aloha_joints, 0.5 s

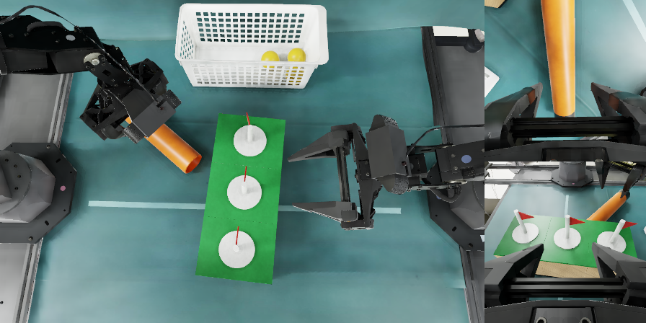R joints 2 -18 57 -2 -16 2, -9 -75 185, -3 92 -38, 100 4 1, 67. L joints 29 -8 37 -5 61 73, 128 207 105, -7 -5 -100, -75 66 2, 66. Camera -129 4 690, 29 2 -96, 2 -100 -1
[0.508, -0.146, 0.637, -0.088, 1.066, 1.277, 0.99, 0.037, -0.317, 0.990, -0.040, -0.280, 0.028, 0.99]

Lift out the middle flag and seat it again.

[0.509, -0.166, 0.608, -0.088, 1.092, 1.266, 1.00, 0.037, -0.317, 0.991, -0.043, -0.278, 0.035, 1.00]
